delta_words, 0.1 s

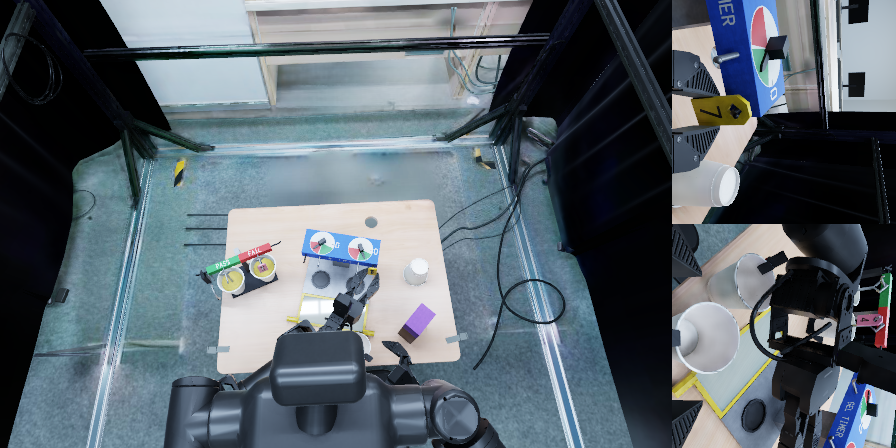R 84 1244 149, -58 58 57, 70 -1 72, 107. L 103 1235 395, 51 25 82, 85 -1 -53, 27. Camera 1379, -1 91 42, 100 1 0

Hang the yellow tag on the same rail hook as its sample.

R right 0 close 1 L left 3 up 1 near 5 tipnear 5 cw 1 tipleft 2 close 10
